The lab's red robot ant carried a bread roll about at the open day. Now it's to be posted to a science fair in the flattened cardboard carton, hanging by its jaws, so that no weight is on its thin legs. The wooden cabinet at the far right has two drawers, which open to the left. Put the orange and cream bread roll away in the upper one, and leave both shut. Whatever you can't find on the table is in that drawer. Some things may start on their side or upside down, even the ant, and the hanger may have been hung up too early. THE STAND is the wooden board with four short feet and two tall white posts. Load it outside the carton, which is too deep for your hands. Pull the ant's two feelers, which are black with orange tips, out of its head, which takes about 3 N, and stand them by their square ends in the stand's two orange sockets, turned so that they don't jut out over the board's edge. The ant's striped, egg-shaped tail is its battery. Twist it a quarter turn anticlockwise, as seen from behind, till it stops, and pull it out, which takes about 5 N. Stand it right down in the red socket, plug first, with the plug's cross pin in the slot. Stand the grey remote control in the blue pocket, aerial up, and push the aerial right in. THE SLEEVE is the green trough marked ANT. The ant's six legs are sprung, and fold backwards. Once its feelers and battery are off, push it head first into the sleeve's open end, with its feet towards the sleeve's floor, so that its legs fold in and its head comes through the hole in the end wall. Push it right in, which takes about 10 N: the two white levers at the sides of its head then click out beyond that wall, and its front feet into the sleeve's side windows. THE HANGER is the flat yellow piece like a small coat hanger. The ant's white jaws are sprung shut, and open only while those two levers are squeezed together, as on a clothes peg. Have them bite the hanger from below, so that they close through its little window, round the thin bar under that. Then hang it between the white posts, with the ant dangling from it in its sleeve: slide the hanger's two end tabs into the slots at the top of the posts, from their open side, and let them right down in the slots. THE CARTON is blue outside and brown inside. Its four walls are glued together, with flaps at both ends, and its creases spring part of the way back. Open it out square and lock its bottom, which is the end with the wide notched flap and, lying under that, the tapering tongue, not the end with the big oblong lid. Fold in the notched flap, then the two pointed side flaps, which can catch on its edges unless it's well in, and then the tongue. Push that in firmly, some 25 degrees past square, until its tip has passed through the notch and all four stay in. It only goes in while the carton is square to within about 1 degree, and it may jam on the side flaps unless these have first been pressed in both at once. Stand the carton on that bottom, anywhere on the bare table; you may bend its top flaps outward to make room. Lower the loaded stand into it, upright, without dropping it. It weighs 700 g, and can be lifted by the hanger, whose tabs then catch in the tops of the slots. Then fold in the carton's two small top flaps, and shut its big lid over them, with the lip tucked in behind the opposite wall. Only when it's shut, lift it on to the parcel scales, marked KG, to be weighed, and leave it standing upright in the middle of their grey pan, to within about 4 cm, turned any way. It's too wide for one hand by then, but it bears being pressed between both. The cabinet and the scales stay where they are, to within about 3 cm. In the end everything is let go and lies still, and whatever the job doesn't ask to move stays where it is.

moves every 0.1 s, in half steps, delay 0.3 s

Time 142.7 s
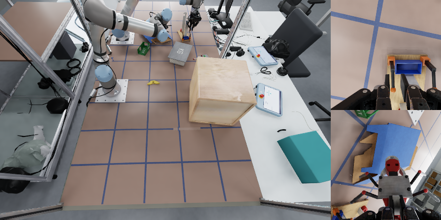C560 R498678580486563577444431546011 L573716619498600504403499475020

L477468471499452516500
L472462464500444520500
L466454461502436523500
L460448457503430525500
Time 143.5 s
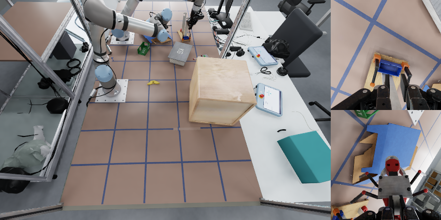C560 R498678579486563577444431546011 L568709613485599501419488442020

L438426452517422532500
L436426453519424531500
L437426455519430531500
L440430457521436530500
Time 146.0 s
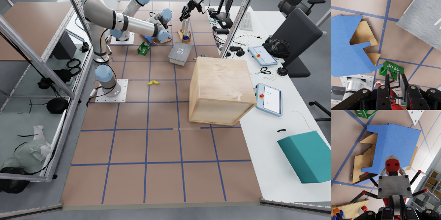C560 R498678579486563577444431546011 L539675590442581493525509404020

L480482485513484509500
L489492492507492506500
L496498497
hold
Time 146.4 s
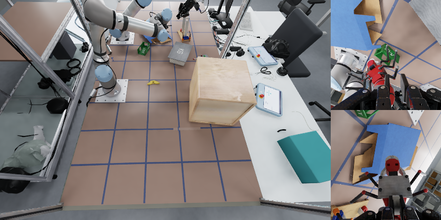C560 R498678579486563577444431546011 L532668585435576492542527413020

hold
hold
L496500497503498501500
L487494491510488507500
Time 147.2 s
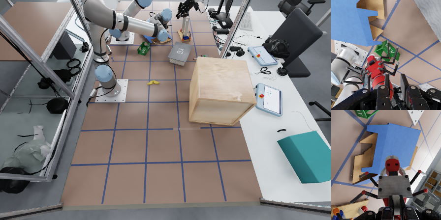C560 R498678579486563577444431546011 L531667584433574492544531416020

L430460460556450534500
L436462464552456531500
L451468472542466524500
L467478482529478515500
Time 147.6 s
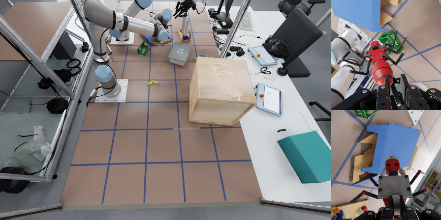C560 R498678579486563577444431546011 L524664580427568492553549431020

L481486489518486509500
L490492493509492505500
L495496498
hold
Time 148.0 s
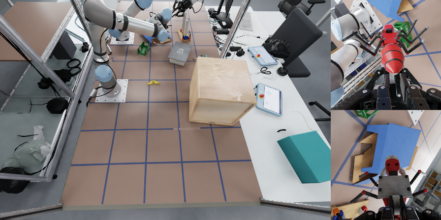C560 R498678579486563577444431546011 L518660576421561492556566451020

hold
hold
hold
hold
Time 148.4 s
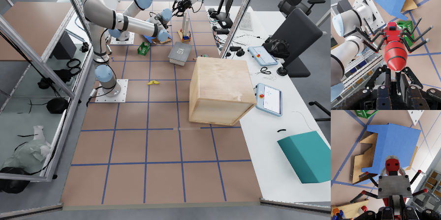C560 R498678579486563577444431546011 L517660576420560492556569454020

hold
hold
hold
hold
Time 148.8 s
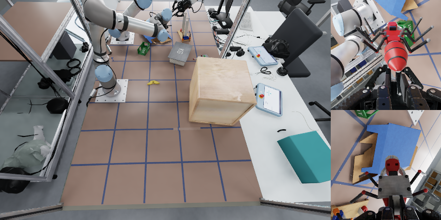C560 R498678579486563577444431546011 L517660576420560492556569454020

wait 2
L496510502499500503537
L492520506499498503537
L486528509498496505537
L485530511498496505536
L485530511498494505522
L485528511498494505506
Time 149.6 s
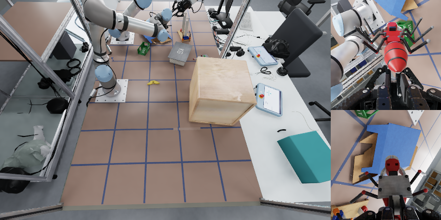C560 R498678579486563577444431546011 L517660576420559491556569454027

L488522508498496505500
L487520506
L487518506
L486516507
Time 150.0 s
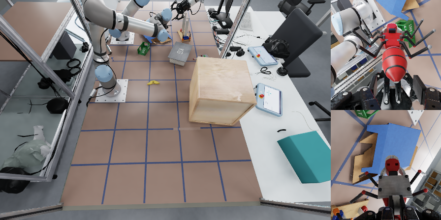C560 R498678579486563577444431546011 L515664578419558489555570454057

L487516506
L487514506
L487514506
L489512505
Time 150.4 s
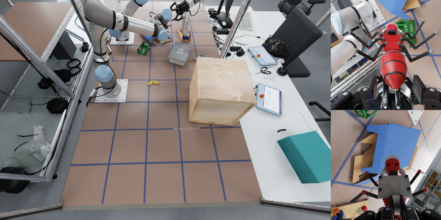C560 R498678579486563577444431546011 L513666578418556488555570455057

L489510505
L491510504
L491508504
L493508503
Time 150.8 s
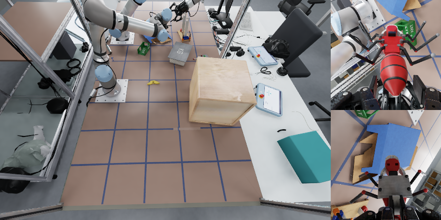C560 R498678579486563577444431546011 L512668579418556488555570454057

L493506503
L495506503
L495506503
L495506503
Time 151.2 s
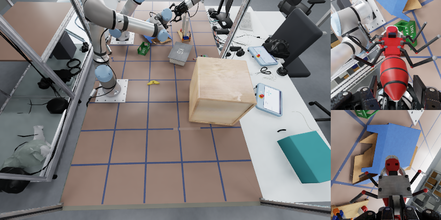C560 R498678579486563577444431546011 L511669579418556488555570454057

L493506503
L493506503
L493506503
L495506503
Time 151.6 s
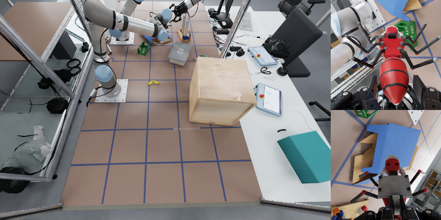C560 R498678579486563577444431546011 L510669580418556488555570454057

L495506503
L495506503
L495504503
L496504502
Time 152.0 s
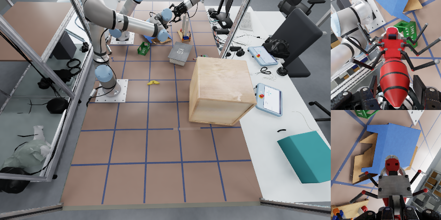C560 R498678579486563577444431546011 L510670580418556488555570454057

L496502502
L498502501500500500460
L498500501500500500460
L500500500500500500460
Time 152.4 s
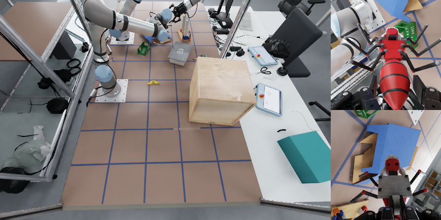C560 R498678579486563577444431546011 L509671580418556488555570454057

hold
L500500500500500500460
L500500500500500500460
L500500500500500500460
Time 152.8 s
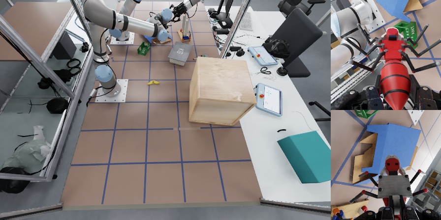C560 R498678579486563577444431546011 L509671580418556488555570454045

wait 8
L500500500511490495490
L499502498520478491490
L499502498531468486490
L499502498536462483490
L499502498538460482490
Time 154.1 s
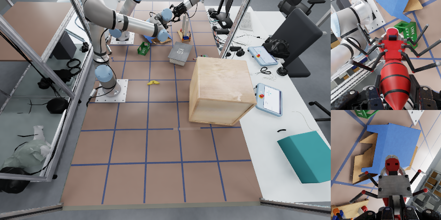C560 R498678579486563577444431546011 L509671580419557488556570456045

L499502498540458481490
L499502498540458481490
L499502498540456481490
L499502498540456481490
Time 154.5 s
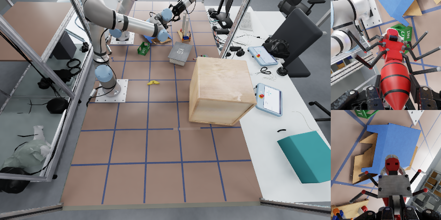C560 R498678579486563577444431546011 L509671580425564485565571474045

L499502498540456481490
L499502498540456481490
L499502498540456481490
L499502498540456481490
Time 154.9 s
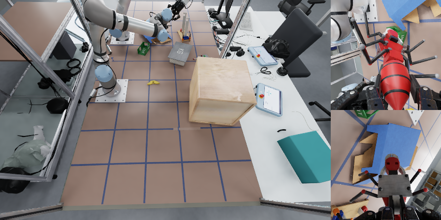C560 R498678579486563577444431546011 L509671580433572484574568499045

L499502498540456481490
L499502498540456481490
L499502498539454484490
L499502498539454484490
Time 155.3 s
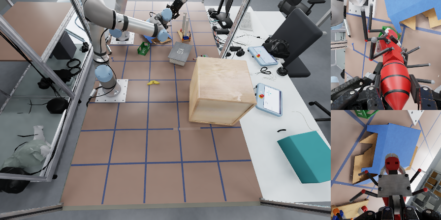C560 R498678579486563577444431546011 L509671580442580485577560523045

L501502497539454484490
L501502497539454484490
L501502497539456484490
L499502498539456484490
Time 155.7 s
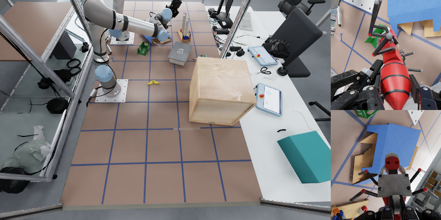C560 R498678579486563577444431546011 L509672580451586489574548547045

L499502498541456483490
L499502498539456484490
L499500498539458484490
L499500498534460484490
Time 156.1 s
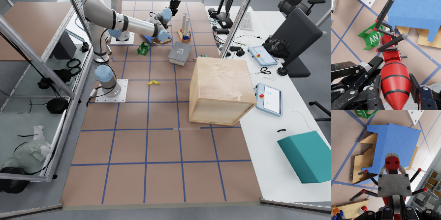C560 R498678579486563577444431546011 L509672580458591496566534567045

L499500498533462485490
L499500498529464486490
L499500498529466486490
L499500498522476490490
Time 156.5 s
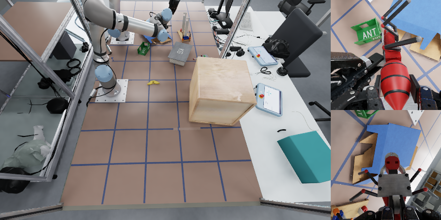C560 R498678579486563577444431546011 L509672581464593504555517582045

L501502497514484493490
L501502497505494497490
L498502496498502501490
L498502496493508503490
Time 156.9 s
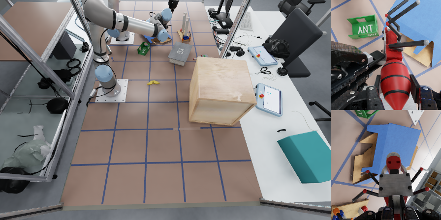C560 R498678579486563577444431546011 L509672581469594510543505590045

L498502496489510505490
L498502496491508504490
L498502496493506503490
L498502496495504503490
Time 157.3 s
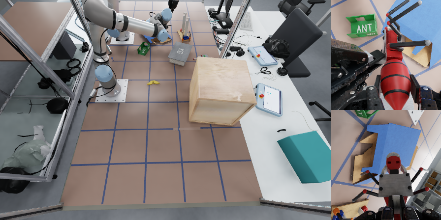C560 R498678579486563577444431546011 L509672581469595511543504590045

hold
hold
hold
hold
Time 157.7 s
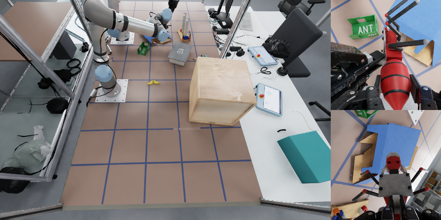C560 R498678579486563577444431546011 L509672581468594509546507589045

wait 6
L504498498497496504490
L508496498494492507490
L508496498494492507490
L505496497495494504490
L504498498497496504490
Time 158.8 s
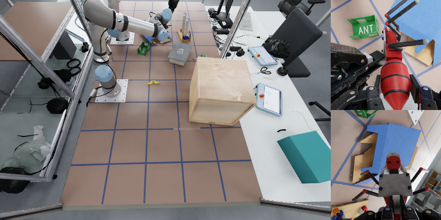C560 R498678579486563577444431546011 L509672581468594508546508589045

hold
hold
hold
hold
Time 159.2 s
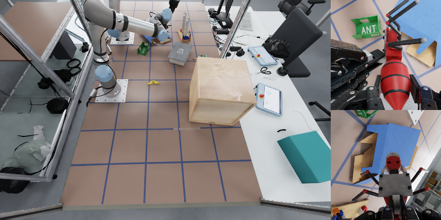C560 R498678579486563577444431546011 L510671581466594506543510590045

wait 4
L506494495
L513488494
L518482492
L522478490
L524476489
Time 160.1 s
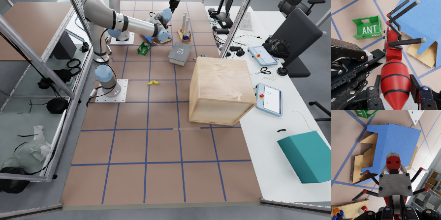C560 R498678579486563577444431546011 L510671581465594505543511590045

L524474491
L524474491
L525474493
L520482495
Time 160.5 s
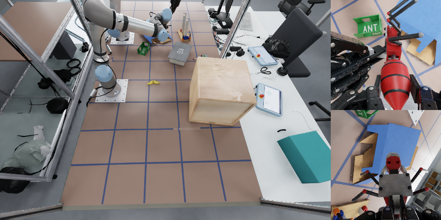C560 R498678579486563576444431546011 L513668580465594505543511590045

L512488497
L506494499
L504498498
L502498499
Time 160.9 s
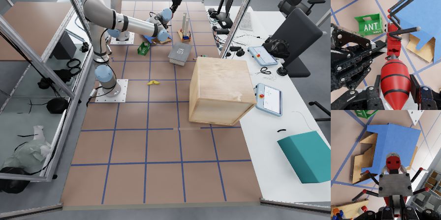C560 R498678580486563577444431546011 L516665579465594505543511590045

hold
hold
hold
hold
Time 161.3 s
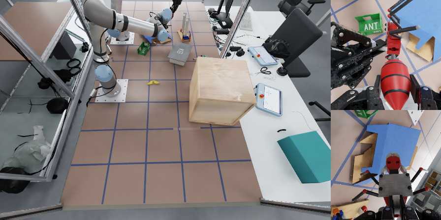C560 R498678580486563577444431546011 L516665578465594505543511590045

hold
L509500524501496497490
L535496583505482491490
L563490672509464482490
L581482771517444474490
L568482740516452477490
L560476801521440475490
L538480727516454482490
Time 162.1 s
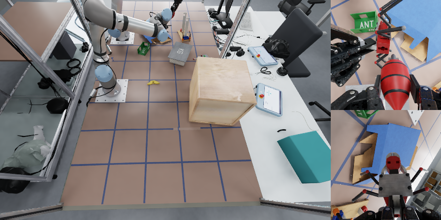C560 R498678580486563577444431546011 L520664587468595505537508592045

L525474780521444479490
L512478713515456484490
L497474753520448482490
L481472756521448484490
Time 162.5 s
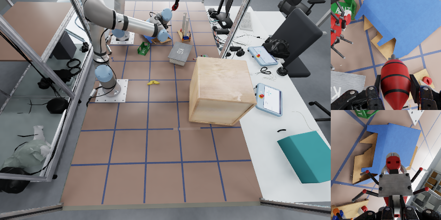C560 R498678579486563577444431546011 L528662620476597506516498599045

L481476704517458485490
L477480668515466489490
L482486608510478493490
L488490563505488496490
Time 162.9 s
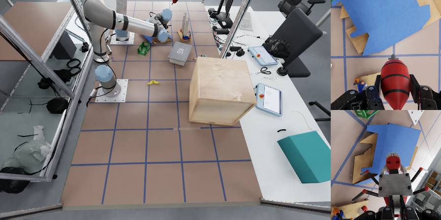C560 R498678579486563577444431546011 L529659649482598509495490599045

L492494535504494498490
L497496517
L497498508
L497498504
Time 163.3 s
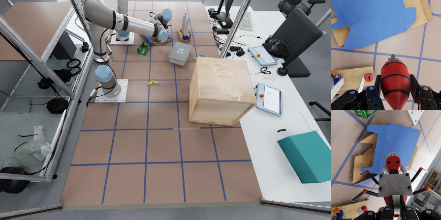C560 R498678579486563577444431546011 L527658665484598512483486598045

hold
hold
hold
L502502499497500499490
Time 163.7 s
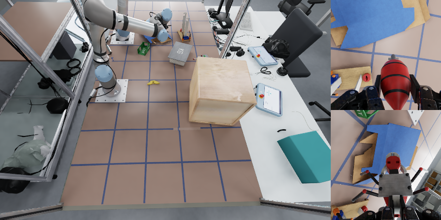C560 R498678579486563577444431546011 L527657666484598512483485597045

L507512497496506500490
L514524496491512500490
L523542493486522498490
L532562494479532499490
L540578492474542497490
L546592490471550494490
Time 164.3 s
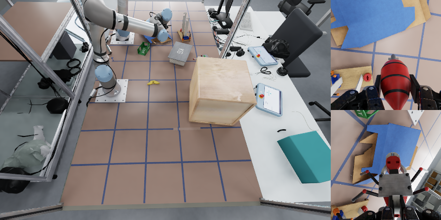C560 R498678579486563577444431546011 L527658666485598511485486598045

L551604487467558491490
L555614485465564488490
L557622484464570484490
L559626484463574482490
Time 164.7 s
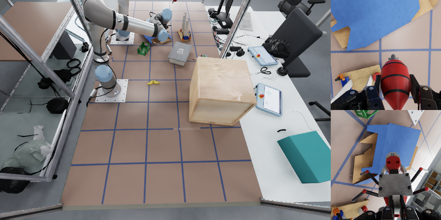C560 R498678579486563577444431546011 L531666665487599504500496600045

L558630482463578478490
L557630480463580473490
L555628481466580470490
L552624480466580465490
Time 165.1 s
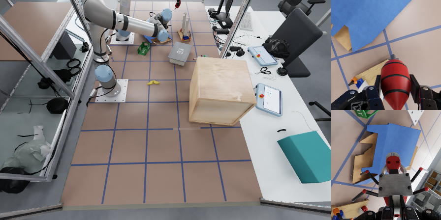C560 R498678579486563577444431546011 L538680663493599492528510595045

L548620480470578463490
L543612480471574461490
L540604481475570461490
L534596482477564460490
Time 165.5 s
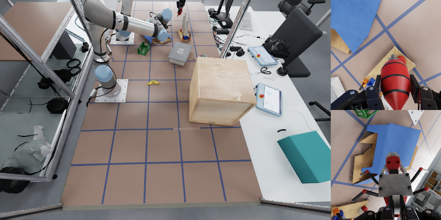C560 R498678579486563577444431546011 L545695661500598478560518578045

L530586484482558462490
L524574484484550466490
L520562486487542468490
L515550489491534476490
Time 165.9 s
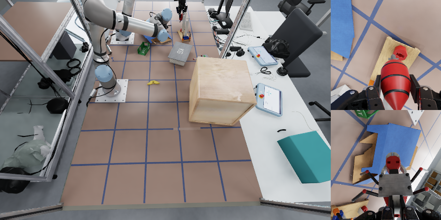C560 R498678579486563577444431546011 L550708659507594466582513555045

L512538492493524481490
L506526495495516489490
L505516496497508493490
L503510496
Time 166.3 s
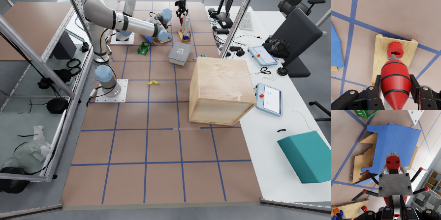C560 R498678579486563577444431546011 L552715657513591459592504538045

L502506499
L502506499
L500504500
hold
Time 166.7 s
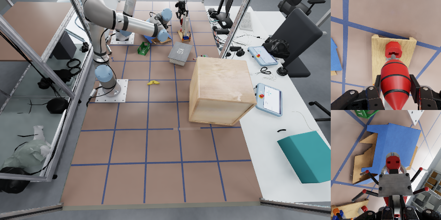C560 R498678579486563577444431546011 L553717657514589458594501534045

hold
hold
hold
hold
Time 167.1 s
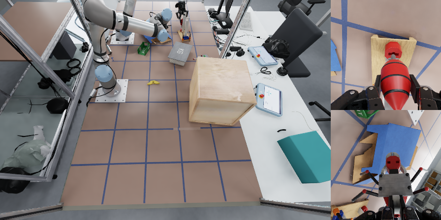C560 R498678579486563577444431546011 L553718657515589457594501533045

L501502497
L502504495
L503506492
L505508491499502498490
L505508491
L505508491
L503506492
L503506492
L503506492
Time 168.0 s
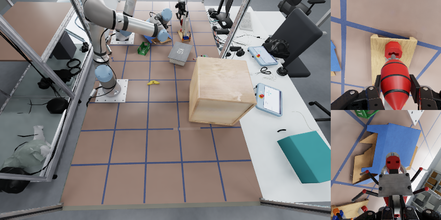C560 R498678579486563577444431546011 L553719656515589457594501533045

L504506494
L504506494499502498490
L504506494
L504506494
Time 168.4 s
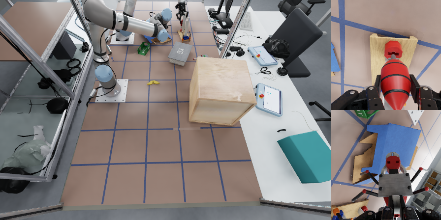C560 R498678579486563577444431546011 L553719655515589457594500533045

L503506492
L503506492501502497490
L503506492
L504506494
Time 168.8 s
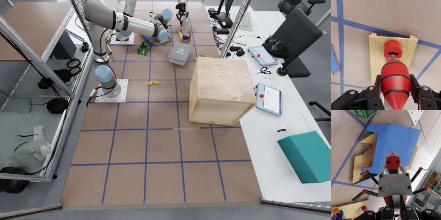C560 R498678579486563577444431546011 L554720655515589456595500532045

L502504495
L503502496
hold
hold
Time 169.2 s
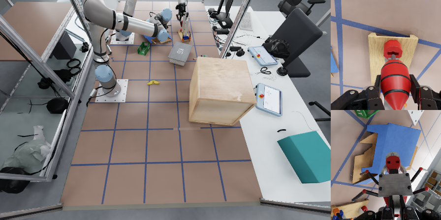C560 R498678579486563577444431546011 L554721654515589457595499532045

hold
L501502497
L501504497
L501506497
L499506498
L499506498
L499506498
L500508500
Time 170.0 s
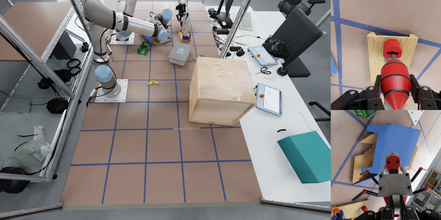C560 R498678579486563577444431546011 L554721653516589457595499532045

L500506500
L500506500
L498506501
L497506499
